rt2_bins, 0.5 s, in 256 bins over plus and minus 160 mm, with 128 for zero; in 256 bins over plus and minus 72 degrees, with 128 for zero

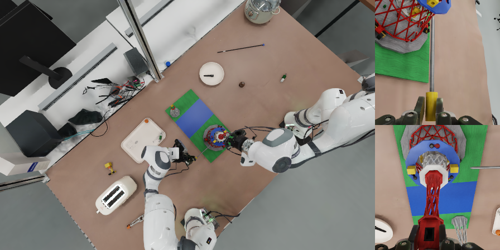R 304 4 327, 49 -1 -87, 2 100 0, 25. L 323 236 157, -62 -48 -62, -71 1 71, 14. Camera 409 205 1181, 10 -9 -99, -68 -74 0

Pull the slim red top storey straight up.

0 128 128 134 128 128 127 255 128 128 128 128 128 128 255
